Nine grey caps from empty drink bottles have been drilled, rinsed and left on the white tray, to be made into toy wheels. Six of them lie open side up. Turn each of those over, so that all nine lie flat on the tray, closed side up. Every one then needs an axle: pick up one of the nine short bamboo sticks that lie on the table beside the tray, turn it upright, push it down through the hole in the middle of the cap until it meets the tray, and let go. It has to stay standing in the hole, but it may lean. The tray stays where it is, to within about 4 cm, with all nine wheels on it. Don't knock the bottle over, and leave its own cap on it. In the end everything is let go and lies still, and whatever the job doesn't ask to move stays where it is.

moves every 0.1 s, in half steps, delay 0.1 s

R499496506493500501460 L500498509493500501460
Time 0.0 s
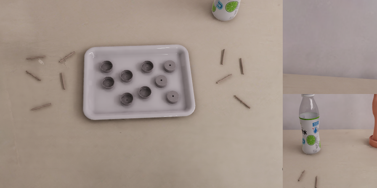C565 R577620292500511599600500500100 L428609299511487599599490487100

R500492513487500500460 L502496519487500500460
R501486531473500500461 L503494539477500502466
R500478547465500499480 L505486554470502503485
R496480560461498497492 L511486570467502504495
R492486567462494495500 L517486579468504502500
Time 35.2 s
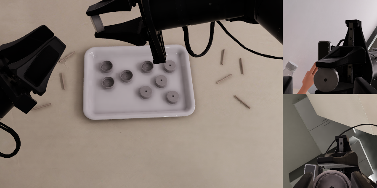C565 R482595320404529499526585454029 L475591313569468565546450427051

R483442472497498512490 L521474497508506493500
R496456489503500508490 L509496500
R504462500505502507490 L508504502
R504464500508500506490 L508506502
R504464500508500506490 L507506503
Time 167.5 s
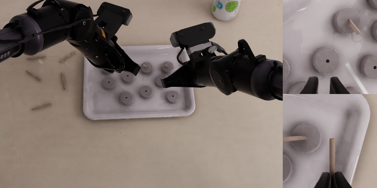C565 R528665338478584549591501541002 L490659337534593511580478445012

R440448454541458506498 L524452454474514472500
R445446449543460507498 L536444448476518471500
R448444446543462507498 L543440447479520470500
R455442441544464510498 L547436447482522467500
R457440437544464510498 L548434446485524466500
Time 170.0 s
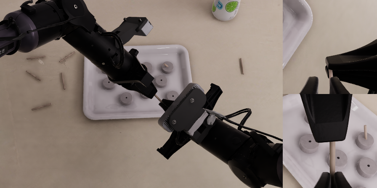C565 R514652314445555564564478574002 L509646316565572475548436441012

R496494503 L506498492
R498496504 L503498495
R503504499
R504506497 L496500505
R504506497 L496500505
R504506497 L496498503
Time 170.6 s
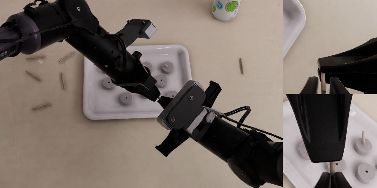C565 R514650315445553564564478573002 L511646314566571474547435440012

R504506497 L496500503
R504506497 L496500503
R504506497
R501504498
R501504498
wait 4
L497498501
L497494501
L497496501
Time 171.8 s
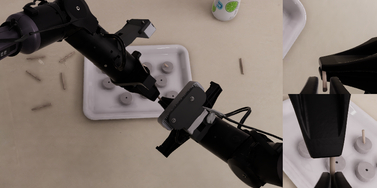C565 R514651315445553564564478573002 L510646314566571474547435441012

L499496502
L499496502
L499496502
L499496502502500501488
L499496502502500501488
L501496503
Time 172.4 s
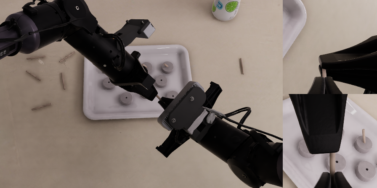C565 R514651315445553564564478573002 L510646314565571474547435441002

L501496503
hold
R500500500500500500515
R500500500500500500515
R500500500500498500511
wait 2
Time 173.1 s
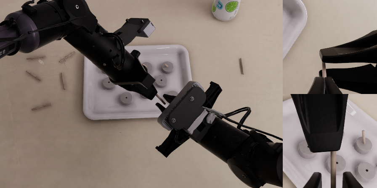C565 R514651315445553564564478574016 L510645314565571474547435440002

hold
hold
R514492493498502499500 L487494509
R526484483496504498500 L472488517501498503498
R535492506487512494500 L456498523505494513498
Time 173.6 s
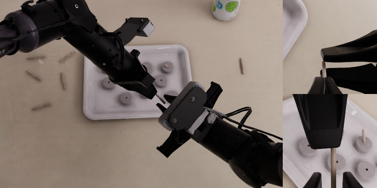C565 R515650314445553564564478573016 L509644316565572475548435440002

R540504532479522492500 L447514523508490526498
R543516558474528490500 L446530521511484532498
R541516571471530491500 L448538521516482536498
R545522573469532490500 L450540525521478535498
R549524568467534491500 L451540523521480535498
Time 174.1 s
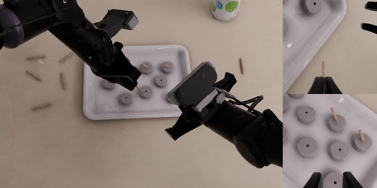C565 R523652323458565563574484565016 L499647320554583485562449440002

R555524562467532491500 L453534524525480532498
R558522559466534493500 L454528527527480531498
R562520552466534493500 L456520532532480526498
R563518548465534494500 L457514535533482523498
R568514544465534494500 L464504538538484518498
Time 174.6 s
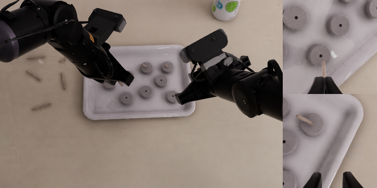C565 R536658336479582553588493546016 L488652327534594511580477444002

R570512538468532493500 L468498538540486515498
R571510532467534495500 L478508547541490511498
R573508528466536497500 L482520556543492507498
R576506523466534497500 L489542550531496504498
R576504517466534497500 L494558541520500501498
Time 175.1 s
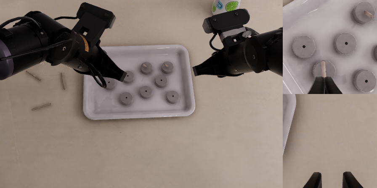C565 R551661343493593537597498526016 L482653338525589538585499448002

R576502512466532497500 L498560523506502501498
R570502507470530499500 L496550513
R552500503476522500500 L495534506
R537510498482516500500 L497522501
R523518498487512500500 L498518499
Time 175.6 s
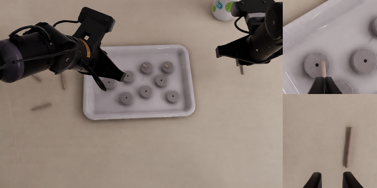C565 R564662345499598521600499507016 L482659341525588541585500448002

R519522498489510499500 L497518496
R514520498491508500500 L497518496
R512512499493506501500 L497518496
R509510500 L497514496
R504510500 L498510499
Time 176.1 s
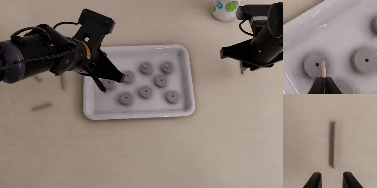C565 R568667344500599515600499502016 L482661341525588540585500447002

R500512500
R497512501
R496510503
R497506501
hold
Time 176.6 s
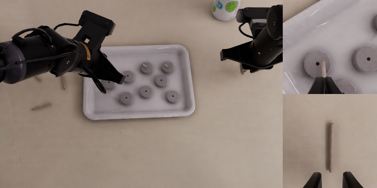C565 R568669344501599515600499502016 L482661341525588540585500447002

hold
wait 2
R499512506500502500500 L496500503
R500522513500504500500 L493500505500498500498
R500520513 L494500504
R500518513 L496502503
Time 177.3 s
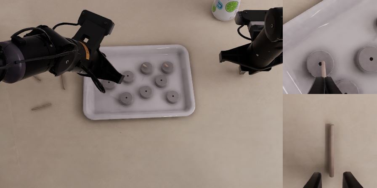C565 R568673344501599513600499500016 L481661341525588541585501447002

R498514513 L496506503
R499512511 L497508501
R500512509 L498510499
R499510506 L499508497
R500508504 L499508497
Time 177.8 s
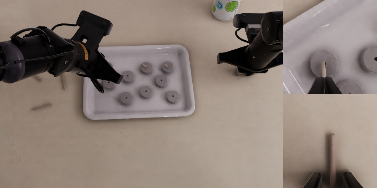C565 R568675346501599514600500500016 L480662341525588541585501448002

R501506503 L499508497
R502506501 L499508497
R502506501500500500484 L499506497
R500506500500500500484 L497508496
R501506498500500500495 L497510496
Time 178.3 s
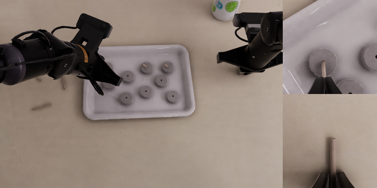C565 R568675346500599516600500500002 L480664341525588541585500447002

R501506498 L498508499
R502506496 L499508502
R502506496 L499510502
R502506496 L500508500
R502504496 L499508497
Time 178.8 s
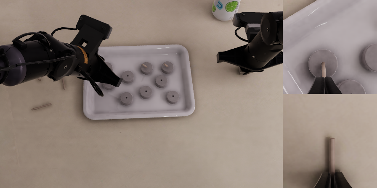C565 R568675347500599516600500500002 L480665341525587541585500447002

R502504496 L499508497
R502504496 L499506497
R501504498 L497506496
R501504498 L499506497
R502504496 L497506496
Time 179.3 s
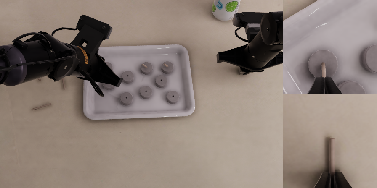C565 R568675347500599516600500500002 L480665341525587541585500448002

R502504496 L499504497
R501504498 L499504497
R502504496 L499504497
R502504496 L497504496
R502504496
R502504496
R502504496
R501488498 L500508500
R500470500 L501516503
R489444499503494499498 L501516503
